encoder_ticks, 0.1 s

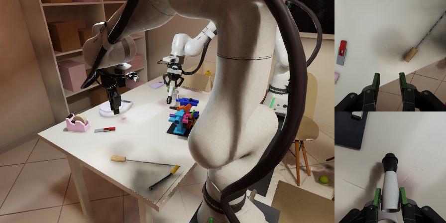R joints 10 30 21 -109 6 145 -97, 572 -123 114, 3 27 -96, 85 49 17, 31. L joints -22 4 12 -125 -1 128 110, 533 387 214, 0 0 -100, -89 45 0, 33. Camera -104 936 642, 49 -73 -48, -83 -55 -1
2161,2385,2283,810,2118,3702,946,31,1793,2088,2190,628,2033,3507,3300,33

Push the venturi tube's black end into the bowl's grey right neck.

2044,2357,2379,725,2286,3707,844,0,1793,2088,2190,628,2033,3507,3300,34
